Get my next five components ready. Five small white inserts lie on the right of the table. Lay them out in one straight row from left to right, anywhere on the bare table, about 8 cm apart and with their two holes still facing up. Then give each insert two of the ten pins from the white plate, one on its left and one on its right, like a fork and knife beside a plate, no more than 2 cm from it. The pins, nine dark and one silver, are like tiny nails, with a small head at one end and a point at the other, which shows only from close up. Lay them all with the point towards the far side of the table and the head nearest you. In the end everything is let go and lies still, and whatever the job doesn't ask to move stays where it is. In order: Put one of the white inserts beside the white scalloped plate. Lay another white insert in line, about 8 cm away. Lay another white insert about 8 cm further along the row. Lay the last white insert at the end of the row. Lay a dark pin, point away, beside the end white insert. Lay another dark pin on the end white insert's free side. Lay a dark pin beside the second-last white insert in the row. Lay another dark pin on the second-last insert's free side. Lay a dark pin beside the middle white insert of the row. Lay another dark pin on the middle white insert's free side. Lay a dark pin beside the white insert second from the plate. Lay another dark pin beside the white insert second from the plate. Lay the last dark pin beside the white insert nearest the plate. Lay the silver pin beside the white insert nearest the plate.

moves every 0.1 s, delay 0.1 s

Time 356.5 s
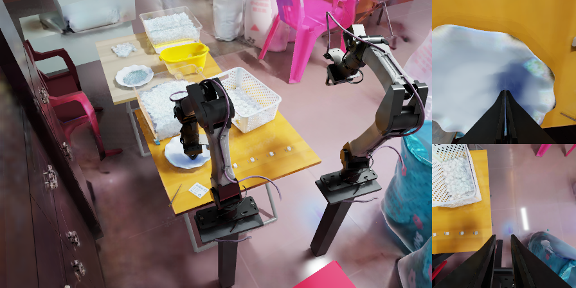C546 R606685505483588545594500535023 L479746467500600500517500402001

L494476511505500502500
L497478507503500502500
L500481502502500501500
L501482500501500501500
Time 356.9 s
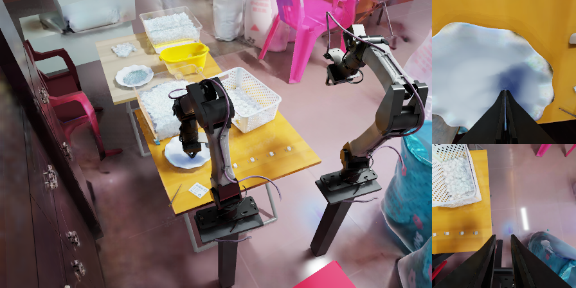C546 R606685505483588545594500535023 L478744467500600498518498402001

L502483501502500500500
L501483502502500501500
L500483505504500501500
L499483507505500502500
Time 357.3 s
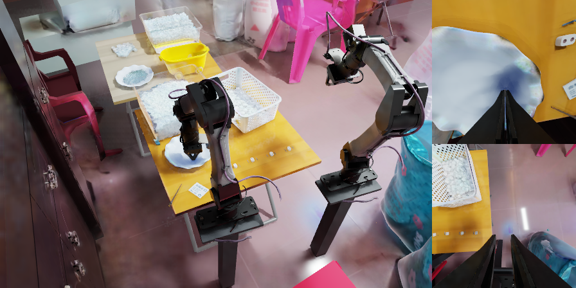C546 R606685505483588545594500535023 L479744464502600494517494402001

L498483509505500502500
L498483509505500502500
L498483509506500502500
L497483510506500502500
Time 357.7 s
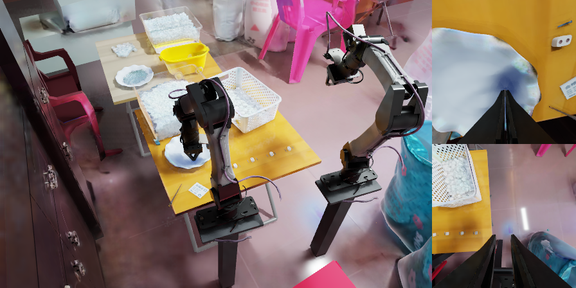C546 R606685505483588545594500535023 L479744464502600494517493402001

L497485509505500502500
L499491507503500501500
L501497503
L502501499
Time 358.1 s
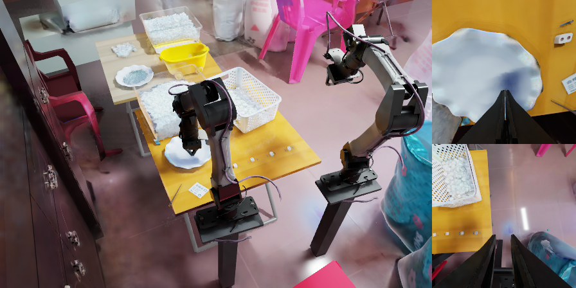C546 R606685505483588545594500535023 L478740466500600499518499402001

hold
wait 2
L501499500501492500500
L502496499501484500500
L504493498501478500500
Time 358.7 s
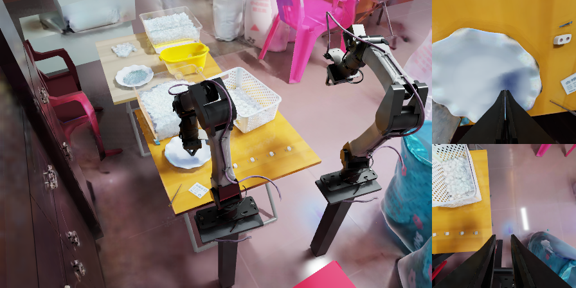C546 R606685505483588545594500535023 L478740466500600498520498402001

L506491497500475500500
L508491494500473499500
L510492493499472499500
L511493490500471499500
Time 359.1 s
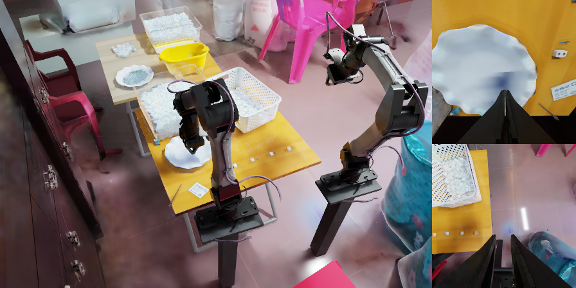C546 R606685505483588545594500535023 L479737466500600500542500409001

L513495488499471499500
L514497485499471499500
L515498485499471499500
L515500484499470499500
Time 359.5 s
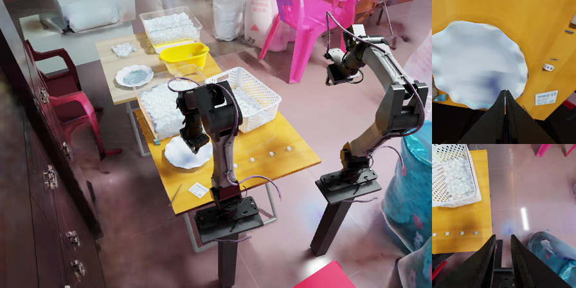C546 R606685505483588545594500535023 L482734463499600500565500424001

L516500484499470499500
L516502484499470499500
L516502483499470499500
L515504484500470499500
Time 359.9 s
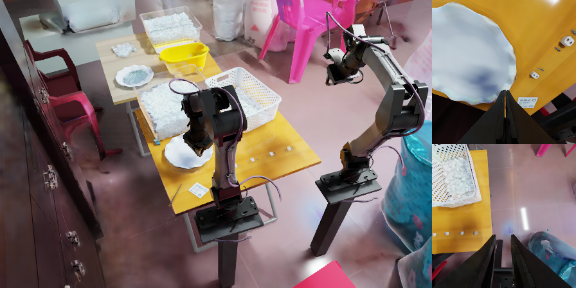C546 R606685505483588545594500535023 L487733458500600500583500444001

L515505485500470499500
L514506486500470500500
L513507488500470500500
L511508490500470500500
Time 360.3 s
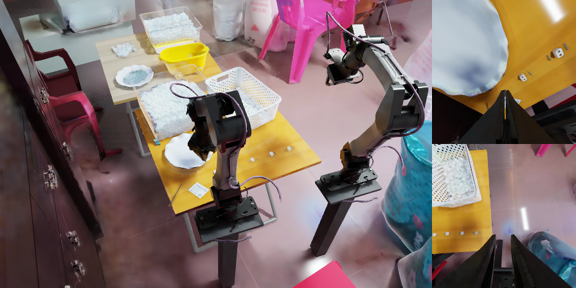C546 R606685505483588545594500535023 L491734453500600499595499469001

L510509492501470500500
L508510494501470501500
L507511495502470501500
L505512497502470501500
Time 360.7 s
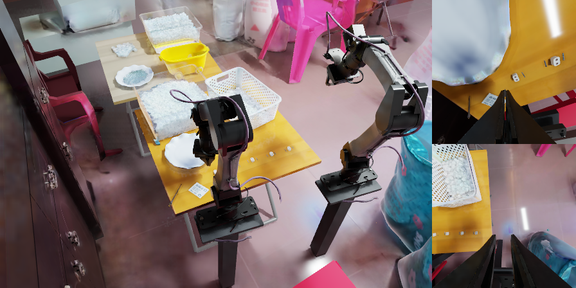C546 R606685505483588545594500535023 L495736449501600498600499496001

L504512498502470501500
L502513501502471502500
L501513503502471502500
L500515503502479502500
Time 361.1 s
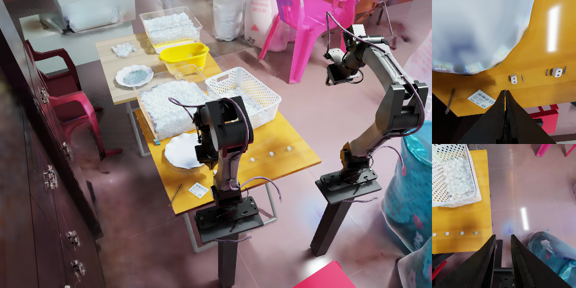C546 R606685505483588545594500535023 L496739447501600498597499523001

L499516503502486502500
L499516502501493501500
L499516502500496501500
L499515503
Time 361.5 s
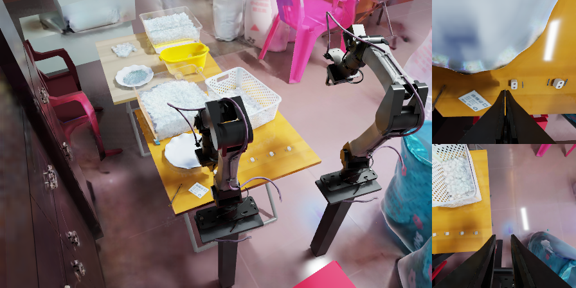C546 R606685505483588545594500535023 L497741448501600500593500537001

L499515502
L499514501
L499514500
L499512500
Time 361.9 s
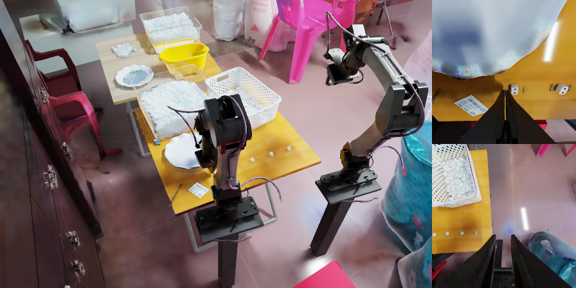C546 R606685505483588545594500535023 L497744448501600500593500538001

L499510500
L500508500
L500507499
L500507499
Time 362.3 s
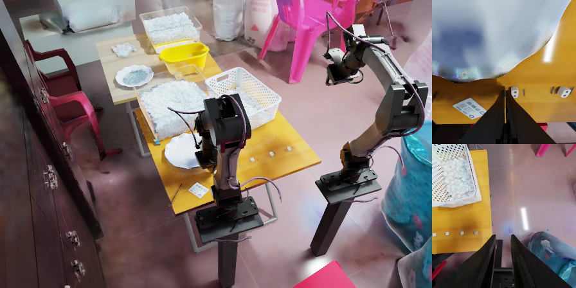C546 R606685505483588545594500535023 L497745449500600500593499538001

L499506498
L499503500
hold
hold
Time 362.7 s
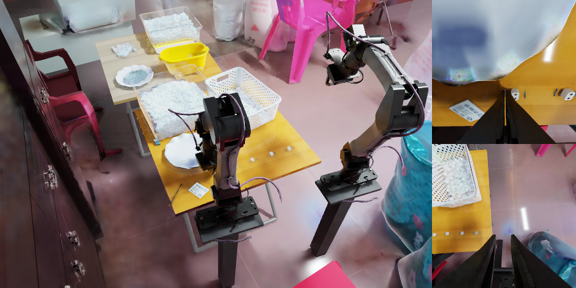C546 R606685505483588545594500535023 L497747448501600500592500538001

hold
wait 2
L498495504502500501507
L496490510505500502507
L495484513506500502506
